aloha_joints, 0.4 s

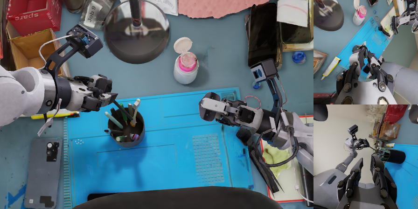R joints -64 -33 35 -93 49 -37 36, 375 -102 213, 34 93 12, 18 6 -98, 21. L joints 23 -33 -19 -109 -10 2 -50, 395 87 228, 14 -66 -74, -61 -64 46, 6. Camera 189 1 1022, 23 -1 -97, -4 -100 0
[0.408, -0.579, -0.335, -1.899, -0.167, 0.037, -0.871, 0.05, -1.112, -0.569, 0.618, -1.617, 0.851, -0.646, 0.622, 0.18]

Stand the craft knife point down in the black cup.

[0.389, -0.594, -0.320, -1.923, -0.123, 0.074, -0.887, 0.00, -1.112, -0.569, 0.616, -1.619, 0.848, -0.645, 0.620, 0.19]
